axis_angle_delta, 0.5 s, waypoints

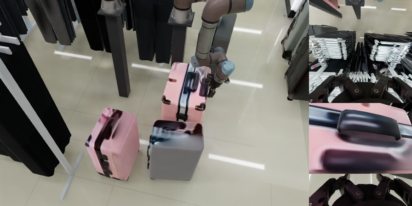R -314 -523 615, 13 24 -96, 99 1 13, 88. L 376 319 1382, 48 2 -87, -3 100 1, 88. Camera -1523 -431 1997, 59 15 -80, 23 -97 -1

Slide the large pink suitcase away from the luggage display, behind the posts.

right position: -0.1 18.6 0.1; rotation: 0.10 -0.20 -0.97 2.0
